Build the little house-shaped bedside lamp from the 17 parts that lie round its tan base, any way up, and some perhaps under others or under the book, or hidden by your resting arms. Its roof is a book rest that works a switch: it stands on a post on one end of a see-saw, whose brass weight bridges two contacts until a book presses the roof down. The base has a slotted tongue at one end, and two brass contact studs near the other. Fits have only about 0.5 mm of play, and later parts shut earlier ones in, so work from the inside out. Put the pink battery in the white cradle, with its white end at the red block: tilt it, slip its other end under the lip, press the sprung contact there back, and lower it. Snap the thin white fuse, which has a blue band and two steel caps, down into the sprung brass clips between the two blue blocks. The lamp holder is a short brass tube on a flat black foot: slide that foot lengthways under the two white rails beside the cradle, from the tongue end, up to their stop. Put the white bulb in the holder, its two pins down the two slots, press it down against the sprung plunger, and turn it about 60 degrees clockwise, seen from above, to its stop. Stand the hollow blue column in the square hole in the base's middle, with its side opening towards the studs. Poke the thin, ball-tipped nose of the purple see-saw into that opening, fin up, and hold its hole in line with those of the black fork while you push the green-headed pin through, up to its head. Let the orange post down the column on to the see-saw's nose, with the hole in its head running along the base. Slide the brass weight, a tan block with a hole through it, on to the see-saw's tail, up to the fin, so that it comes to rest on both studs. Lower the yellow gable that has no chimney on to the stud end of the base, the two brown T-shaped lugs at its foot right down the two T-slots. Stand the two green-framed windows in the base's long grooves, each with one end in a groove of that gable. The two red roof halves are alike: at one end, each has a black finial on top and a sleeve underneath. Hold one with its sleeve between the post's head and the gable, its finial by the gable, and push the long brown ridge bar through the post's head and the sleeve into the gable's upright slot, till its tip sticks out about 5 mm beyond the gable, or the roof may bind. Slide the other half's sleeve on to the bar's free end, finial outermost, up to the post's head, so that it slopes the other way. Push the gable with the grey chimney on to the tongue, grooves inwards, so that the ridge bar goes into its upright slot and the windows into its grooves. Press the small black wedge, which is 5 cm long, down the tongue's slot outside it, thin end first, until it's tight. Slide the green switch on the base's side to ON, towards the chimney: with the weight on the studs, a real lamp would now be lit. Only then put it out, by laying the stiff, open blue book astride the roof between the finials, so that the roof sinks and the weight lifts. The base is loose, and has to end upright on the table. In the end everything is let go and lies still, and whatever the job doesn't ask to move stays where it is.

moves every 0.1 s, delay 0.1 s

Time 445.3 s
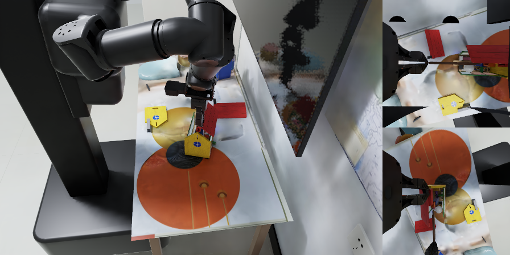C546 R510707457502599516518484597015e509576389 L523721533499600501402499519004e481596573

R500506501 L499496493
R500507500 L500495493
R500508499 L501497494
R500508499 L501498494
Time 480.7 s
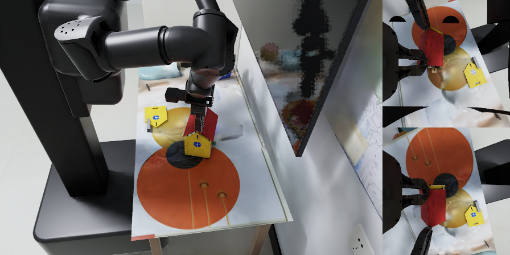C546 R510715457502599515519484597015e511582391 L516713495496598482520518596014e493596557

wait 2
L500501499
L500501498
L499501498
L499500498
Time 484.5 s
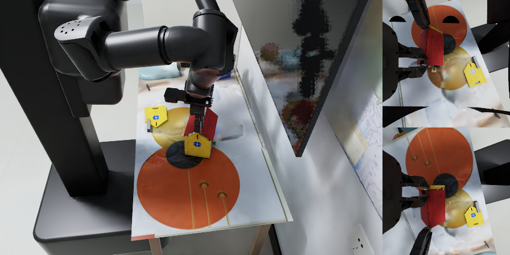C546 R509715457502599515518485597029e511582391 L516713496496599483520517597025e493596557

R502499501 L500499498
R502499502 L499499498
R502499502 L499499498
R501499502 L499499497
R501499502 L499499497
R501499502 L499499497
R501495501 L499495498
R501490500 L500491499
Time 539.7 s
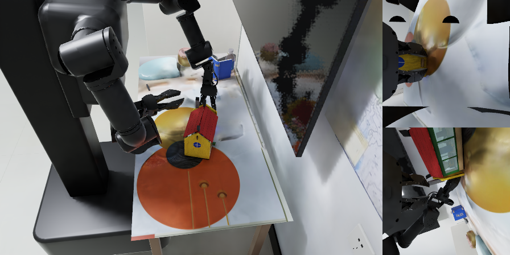C546 R491710504587506548456466583033e456668404 L518752504488576437598501482041e480629563

L500499494
L501499496
L501498497
L501498499
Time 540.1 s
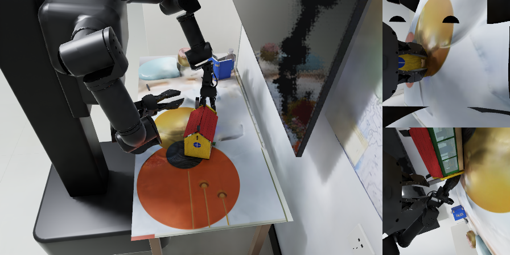C546 R491710504587506548456466583033e456668404 L518752503488576437598501482041e481629563

L501499499
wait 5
L501499498
L500499497
L500499497
L500499496
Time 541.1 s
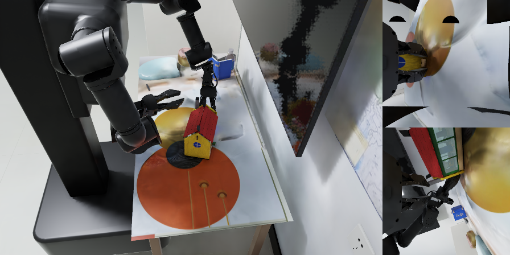C546 R491710504587506548456466583033e456668404 L518751502488576436598500482041e481629563

L500500496
L499499496
L499499498
hold
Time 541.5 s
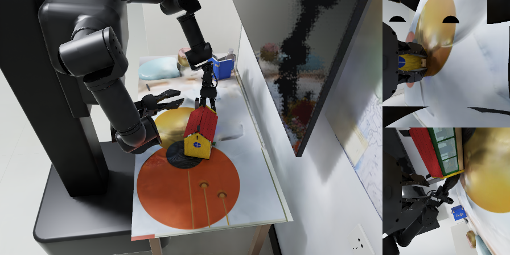C546 R491710504587506548456466583033e456668404 L518751501488576436598500482041e481629563

hold
hold
L501498506
L502496512
L504487520
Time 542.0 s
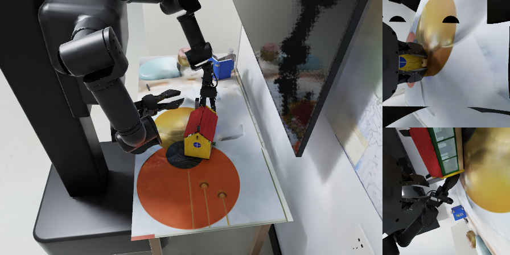C546 R491710504587506548456466583033e456668404 L518751502488576436598501482041e481628564

L505479524
L497490527500494502492
L487505528500487505492
L485509519501491504494
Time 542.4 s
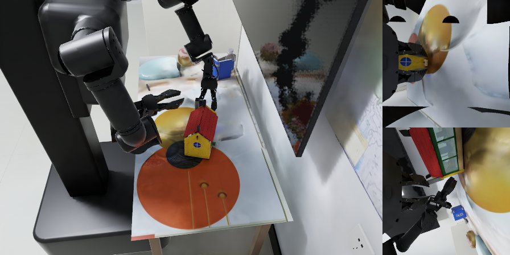C546 R491710504587506548456466583033e456668404 L519746511491576435599502489038e478624570

L485506514500490505500
L486503514499485506500
L482504521500483507500
L480504518500483507500
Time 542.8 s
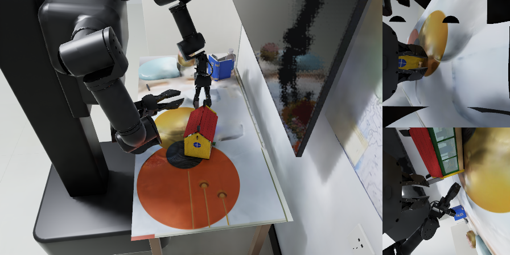C546 R491710504587506548456466583033e456668404 L513748519498575434599509508034e472624575

L482503517500483507500
L482501516499483507500
L483500516499483507500
L483501516500483507500
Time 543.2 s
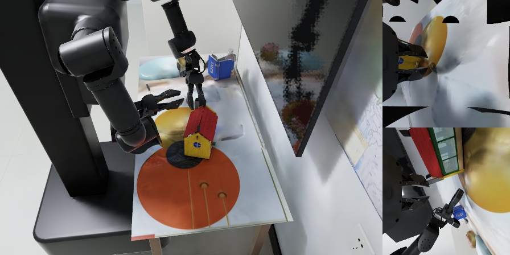C546 R491710504587506548456466583033e456668404 L507749526508575434593519533034e464622582

L483501515500483507500
L484500515500483507500
L484500515500483507500
L484500514499483507500
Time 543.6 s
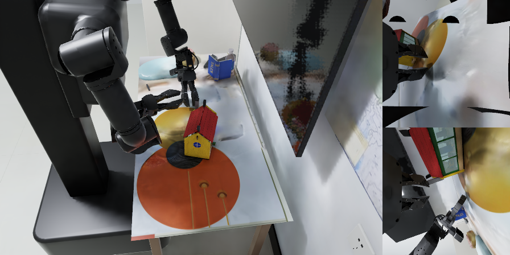C546 R491710504587506548456466583033e456668404 L500749533517576438579528555034e457620587

L483500514499483507500
L482501515500483507500
L482501514500483507500
L482501513500483507500
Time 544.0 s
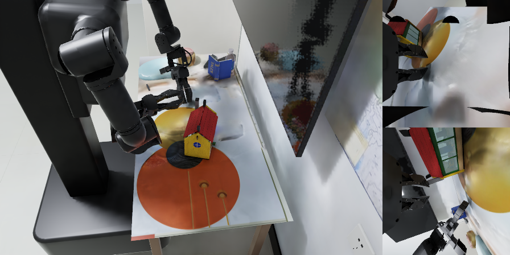C546 R491710504587506548456466583033e456668404 L495749539525578442559535573034e449617590

L481500513499483507500
L481500514499483507500
L482501514500482507500
L482500513500483507500
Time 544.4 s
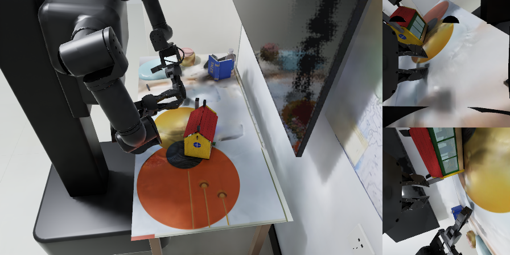C546 R491710504587506548456466583033e456668404 L489749545532580449535540585034e441616593

L482499512499483507500
L483500513499483507500
L482500513499483507500
L483500513500483507500
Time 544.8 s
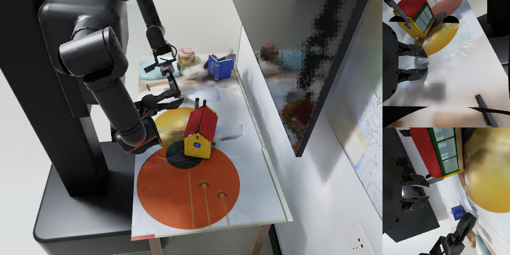C546 R491710504587506548456466583033e456668404 L482749551536583458504543590034e433613595

L483499513500483507500
L483499512499483507500
L483499512499483507500
L484499512500483507500
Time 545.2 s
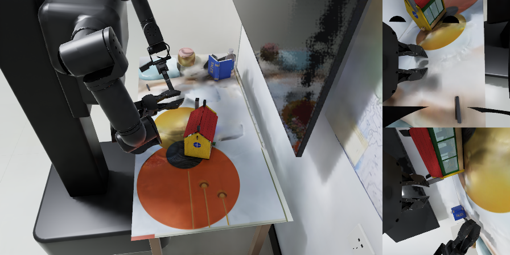C546 R491710504587506548456466583033e456668404 L476748556537587466480543588034e428611595

L484499512500483507500
L484498512499483506500
L485498513500483506500
L484499513500483507500
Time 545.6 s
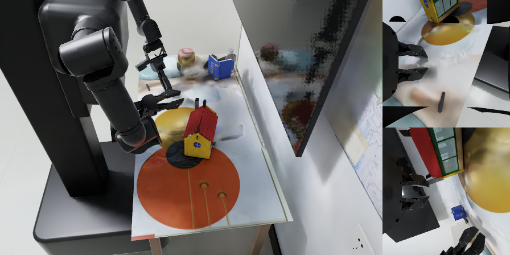C546 R491710504587506548456466583033e456668404 L470748562536590475454540579034e422609595

L485499511499483506500
L486498512500482506500
L484498512500483507500
L484498511500483507500
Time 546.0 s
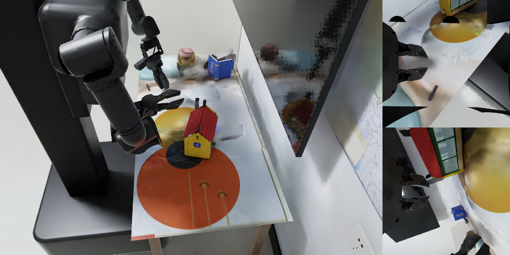C546 R491710504587506548456466583033e456668404 L464747567532593484431534564034e416608595

L486498512500483506500
L486498511500483505500
L485498512500483506500
L485498511499483507500
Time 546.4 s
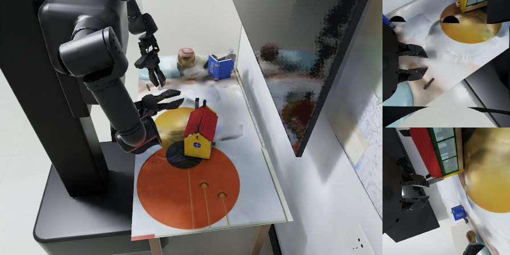C546 R491710504587506548456466583033e456668404 L456747572525597492413526541034e411606594

L487498511500482506500
L488497512500482506500
L485497510500483506500
L486498511500483506500
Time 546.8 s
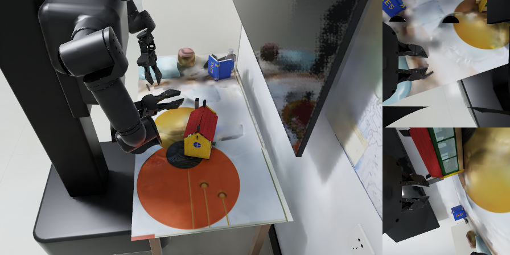C546 R491710504587506548456466583033e456668404 L450746576518598496404518520034e407605594

L487498509500483506500
L487497510500483506500
L492498505500490503500
L494498504500492503500
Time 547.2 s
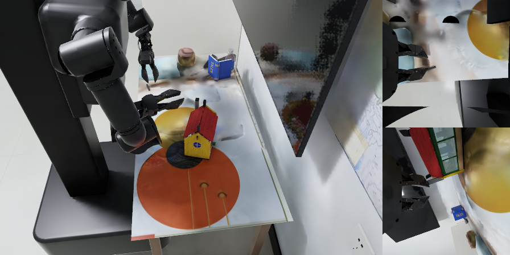C546 R491710504587506548456466583033e456668404 L445745581509600499401509496034e403604593

L492498503500490504500
L492498505500490503500
L496499503500494502500
L495498501500494502500
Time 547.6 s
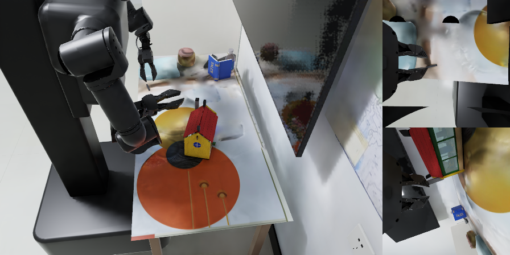C546 R491710504587506548456466583033e456668404 L442744581505600500401505484034e401604592

L494497499500492503500
L493497498500492503500
L495497498500492502500
L496498499500494502500
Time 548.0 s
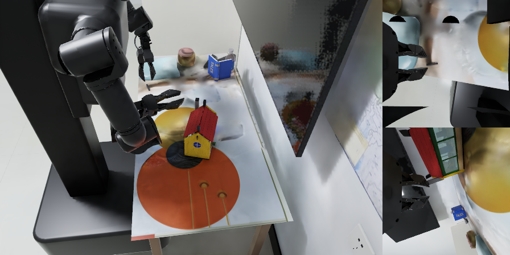C546 R491710504587506548456466583033e456668404 L439743581501600500404501474034e400604592

L498500499
hold
hold
hold
